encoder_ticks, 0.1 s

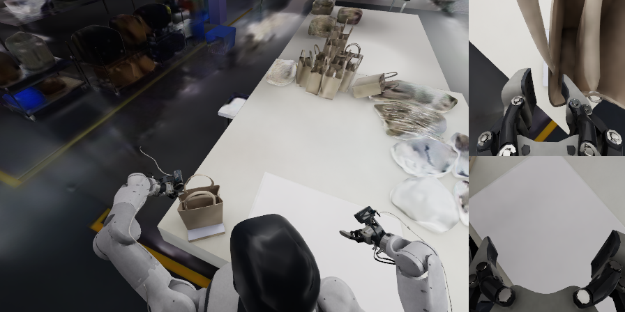R joints 6 48 24 -127 25 -31 67, 255 -440 366, 74 30 -60, 40 -91 4, 126. L joints -33 -47 73 -66 30 -53 37, 536 316 261, 28 -67 -68, -96 -25 -15, 33. Camera -87 78 1230, 66 -4 -75, -7 -100 0
2120,2591,2325,607,2330,1698,2811,126,1677,1517,2879,1300,2392,1447,2472,33

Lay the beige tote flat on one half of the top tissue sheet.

2120,2591,2325,607,2330,1698,2811,126,1690,1507,2877,1298,2380,1460,2466,32
